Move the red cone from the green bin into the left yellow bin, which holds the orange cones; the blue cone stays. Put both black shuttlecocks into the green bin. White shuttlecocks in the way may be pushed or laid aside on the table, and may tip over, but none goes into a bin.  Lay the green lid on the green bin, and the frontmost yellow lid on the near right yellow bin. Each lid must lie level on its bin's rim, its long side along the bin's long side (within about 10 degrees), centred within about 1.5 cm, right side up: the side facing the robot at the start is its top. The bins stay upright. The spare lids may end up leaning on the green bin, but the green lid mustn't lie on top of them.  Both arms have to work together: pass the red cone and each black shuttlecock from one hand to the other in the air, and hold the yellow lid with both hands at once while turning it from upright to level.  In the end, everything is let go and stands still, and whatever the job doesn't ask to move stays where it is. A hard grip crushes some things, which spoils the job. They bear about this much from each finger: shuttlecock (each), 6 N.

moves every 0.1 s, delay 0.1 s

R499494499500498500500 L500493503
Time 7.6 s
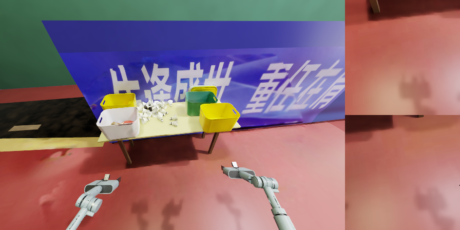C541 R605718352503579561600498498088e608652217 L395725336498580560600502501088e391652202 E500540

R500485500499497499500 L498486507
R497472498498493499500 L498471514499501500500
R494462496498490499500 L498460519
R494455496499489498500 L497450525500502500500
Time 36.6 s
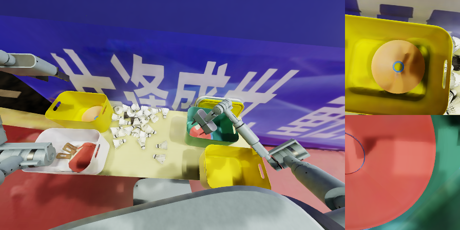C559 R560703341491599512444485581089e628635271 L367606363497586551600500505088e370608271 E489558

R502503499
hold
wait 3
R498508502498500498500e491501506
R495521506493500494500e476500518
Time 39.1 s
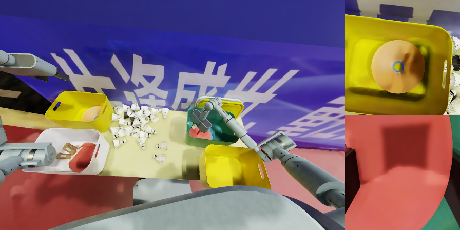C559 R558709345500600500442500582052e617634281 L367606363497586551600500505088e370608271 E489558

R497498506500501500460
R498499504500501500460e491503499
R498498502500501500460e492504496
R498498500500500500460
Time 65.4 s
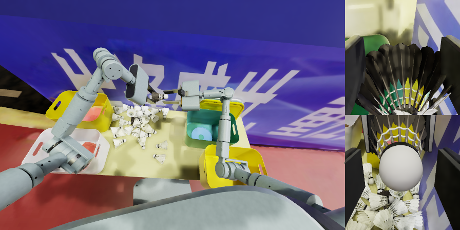C559 R495620351405528512504471596051e565638264 L482625352540588526504470595051e406609280 E489558

hold
hold
hold
R500500500500500500473
R500500500500500500473
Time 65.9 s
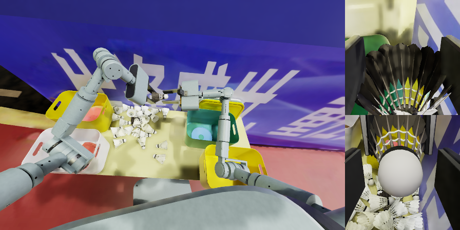C559 R495620351405528512504471596036e565638264 L482625352540588526504470595051e406609280 E489558

R500500500500500500488
Re506502500
Re506502500
hold
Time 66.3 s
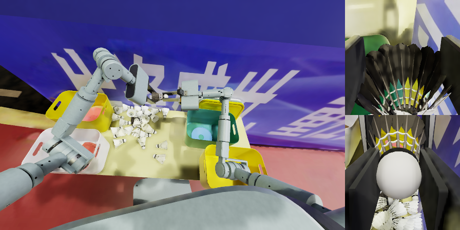C559 R495620351405528512504471596026e566638264 L482625352540588526504470595051e406609280 E489558

hold
hold
L500500500500500499517
L500500500500500499517
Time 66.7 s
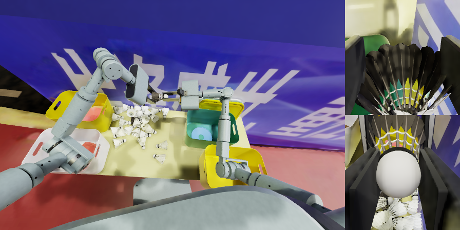C559 R495620351405528512504471596026e566638264 L482625352540588526504470595065e405609280 E489558

L500501499500500500505
Le495497502
Le495497502
hold
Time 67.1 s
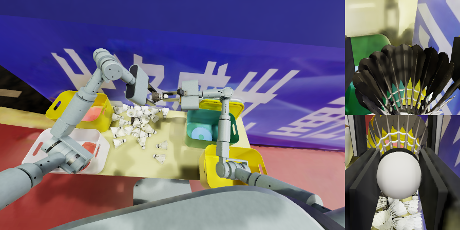C559 R495620351405528512504471596026e566638264 L482625352540588525504471596068e405609280 E489558

hold
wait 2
R513508499499501496500e508503500
R549526494497503485500e531508502
R592545487495505473500e557513502
